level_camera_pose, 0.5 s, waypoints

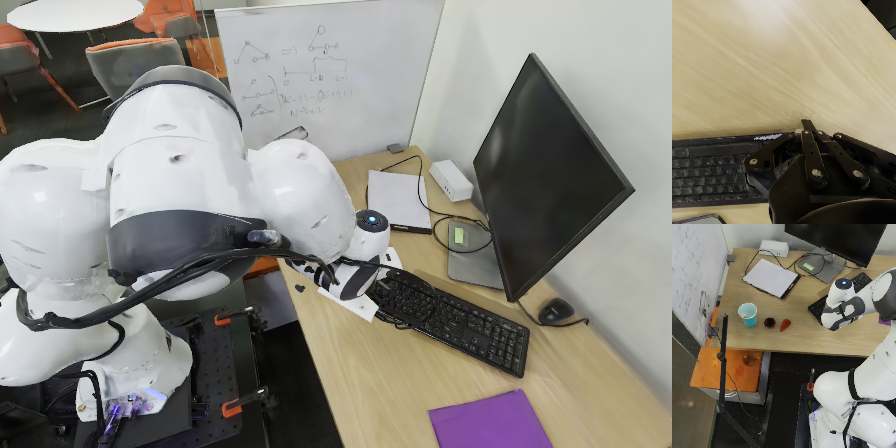R 90 798 428, 1 100 1, -85 0 53, 3. Camera 821, 3 74 67, 100 -4 0
R523699357501600501415500553003

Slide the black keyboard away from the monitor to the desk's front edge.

R527702369500600500422500563018
